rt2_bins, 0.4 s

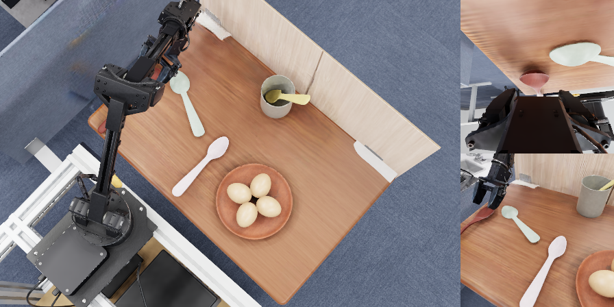R 283 155 42, -78 1 -63, -9 -99 9, 50. Camera 51 -298 1210, 17 18 -97, 67 -74 -2

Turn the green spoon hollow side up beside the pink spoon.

0 130 122 132 103 111 80 0
